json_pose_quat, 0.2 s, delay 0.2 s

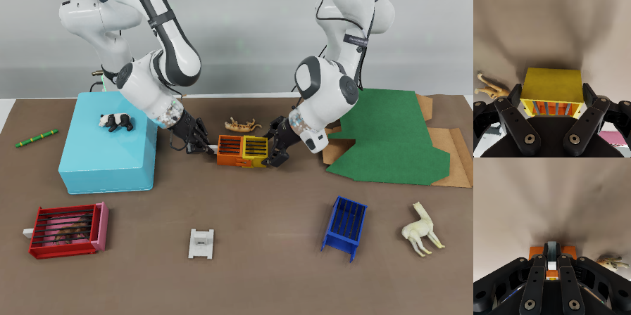R 391 -72 26, 7 57 -82, -99 12 0, 13. L 406 93 29, -12 -51 -85, 99 -10 -7, 87. Camera 1052 -30 889, -59 4 -81, 4 100 2
{"right": {"position": [0.391, -0.072, 0.026], "rotation": [0.228, -0.631, 0.714, 0.200], "gripper": 0.013}, "left": {"position": [0.406, 0.093, 0.029], "rotation": [0.156, 0.706, 0.653, -0.226], "gripper": 0.087}}

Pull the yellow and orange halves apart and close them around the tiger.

{"right": {"position": [0.391, -0.071, 0.026], "gripper": 0.000}, "left": {"position": [0.404, 0.086, 0.020], "rotation": [0.186, 0.711, 0.648, -0.201], "gripper": 0.088}}
